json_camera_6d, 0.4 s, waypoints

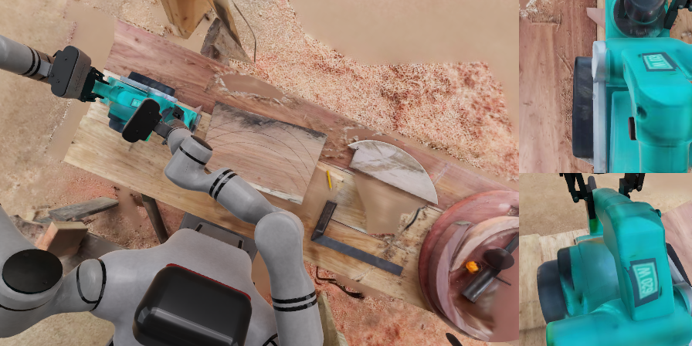R -250 -150 796, -39 -39 83, 60 -80 -9, 46. L -416 -220 762, 16 -3 99, -39 92 9, 34. Camera 920, 0 9 -100
{"right": {"position": [-0.250, -0.150, 0.796], "rotation": [-0.698, -0.464, -0.545, 0.598, -0.796, -0.088], "gripper": 0.046}, "left": {"position": [-0.416, -0.220, 0.762], "rotation": [0.907, 0.398, -0.133, -0.389, 0.917, 0.089], "gripper": 0.034}}

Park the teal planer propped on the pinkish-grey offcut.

{"right": {"position": [-0.249, -0.150, 0.803], "rotation": [-0.703, -0.462, -0.541, 0.595, -0.798, -0.091], "gripper": 0.000}, "left": {"position": [-0.415, -0.220, 0.768], "rotation": [0.905, 0.401, -0.140, -0.392, 0.916, 0.086], "gripper": 0.000}}
